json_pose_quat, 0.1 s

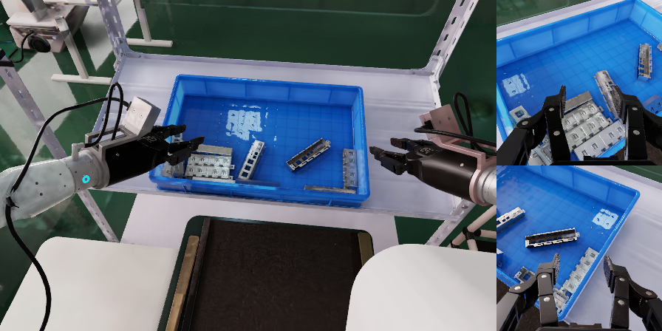R 674 -125 486, 72 46 -52, 55 -84 2, 50. L 650 289 486, 80 -44 -40, -49 -87 -2, 50. Camera 125 86 1062, 62 9 -78, 14 -99 0
{"right": {"position": [0.674, -0.125, 0.486], "rotation": [0.134, -0.834, -0.253, -0.471], "gripper": 0.050}, "left": {"position": [0.650, 0.289, 0.486], "rotation": [0.133, 0.808, -0.217, 0.531], "gripper": 0.050}}

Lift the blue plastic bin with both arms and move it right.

{"right": {"position": [0.689, -0.117, 0.475], "rotation": [0.113, -0.850, -0.227, -0.463], "gripper": 0.049}, "left": {"position": [0.676, 0.305, 0.481], "rotation": [0.115, 0.818, -0.187, 0.532], "gripper": 0.049}}
